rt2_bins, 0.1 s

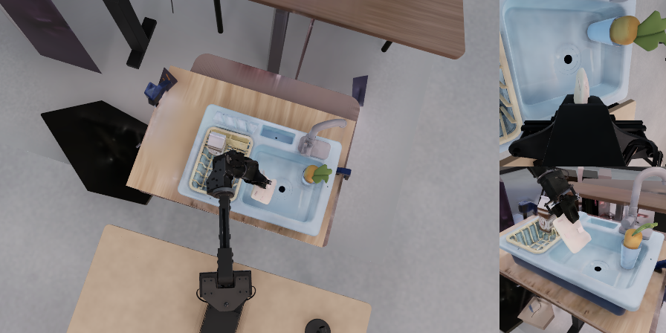R 279 1 135, -1 -57 -82, -5 -82 57, 9. Camera 117 -14 1180, 18 5 -98, 28 -96 0

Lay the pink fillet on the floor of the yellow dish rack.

0 128 147 130 129 128 128 255
